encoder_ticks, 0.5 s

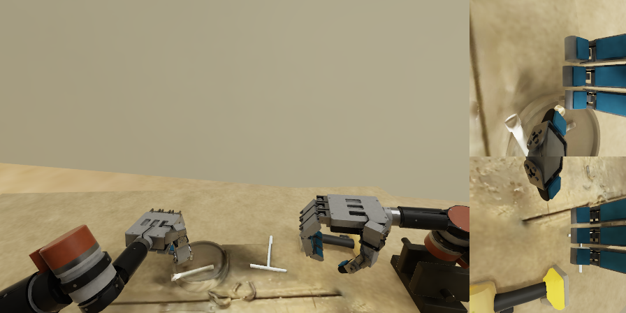R joints 158 -72 46 56 -60 56 -69, 536 -235 119, 0 0 -100, -75 -66 0, 31, tips -99 -65 136, -97 -108 134, -71 -124 130, -45 -139 126. L joints -148 -82 -29 96 16 -73 119, 630 167 41, -3 0 -100, 90 43 -3, 6, tips -99 75 129, -84 92 118, -55 99 108, -29 112 98. Torso joints 515. Base. Camera 113 0 547, 94 0 -35, 0 -100 0
3849,1229,2575,2680,1366,2683,1257,31,-99,-65,136,-97,-108,134,-71,-124,130,-45,-139,126,365,1118,1721,3136,2225,1223,3402,6,-99,75,129,-84,92,118,-55,99,108,-29,112,98,515,0,0,2048

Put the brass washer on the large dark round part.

3849,1229,2575,2680,1366,2683,1257,31,-99,-65,136,-97,-108,133,-71,-123,130,-44,-138,126,382,1112,1703,3130,2232,1244,3419,5,-99,75,129,-85,92,119,-55,99,108,-28,112,97,515,0,0,2048
